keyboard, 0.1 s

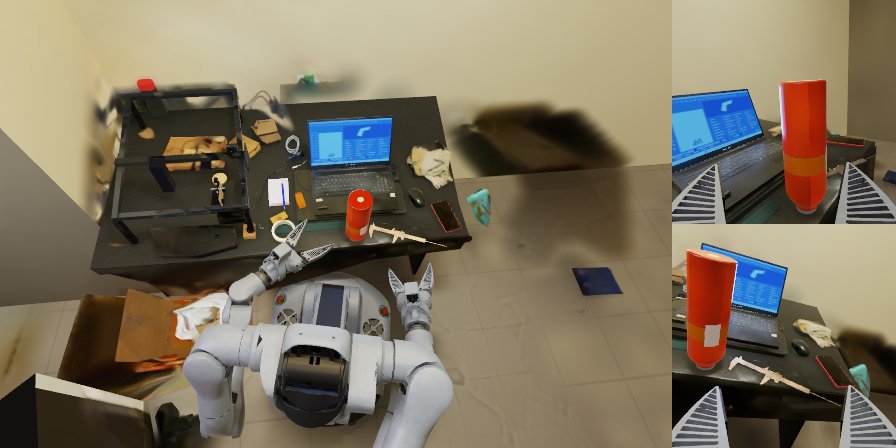R 271 1139 509, 8 38 92, 96 -27 3, 119. L -35 1152 645, 69 13 72, 72 4 -69, 119. Camera 1329, 2 86 51, 100 -2 0

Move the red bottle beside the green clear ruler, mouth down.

L> d16 f1 w9 i1 e3 l2 x1
